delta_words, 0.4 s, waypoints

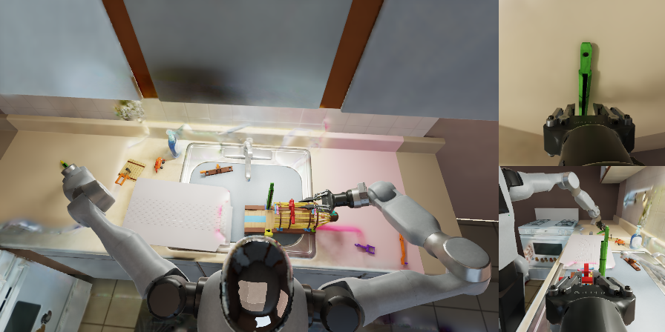R 210 1037 461, -96 29 1, 0 0 100, 19. L -821 1209 681, -54 72 45, -66 -2 -75, 37. Camera 1228, 1 85 52, 100 -1 0

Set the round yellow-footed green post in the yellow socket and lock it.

R tipaway 0 close 1 L left 6 down 6 away 7 tipaway 0 open 2
